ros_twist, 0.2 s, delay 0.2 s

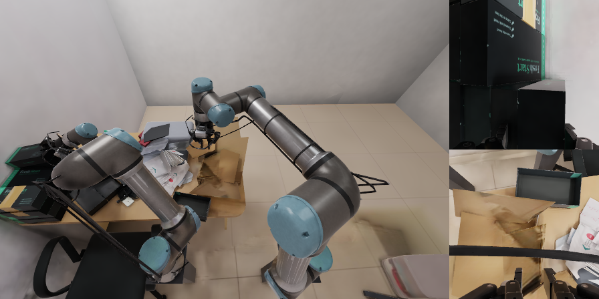R 426 131 355, -3 3 -100, 11 99 2, 28. L 464 951 255, -6 88 -47, -4 47 88, 64. Camera -120 53 987, 64 -1 -77, -1 -100 1

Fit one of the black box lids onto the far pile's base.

right_twist: {linear: {x: -0.001, y: 0.018, z: -0.005}, angular: {x: 0.00, y: 0.00, z: 0.00}}
right_gripper: {position: 0.028}
left_twist: {linear: {x: 0.000, y: 0.000, z: 0.000}, angular: {x: 0.00, y: 0.00, z: 0.00}}
left_gripper: {position: 0.063}
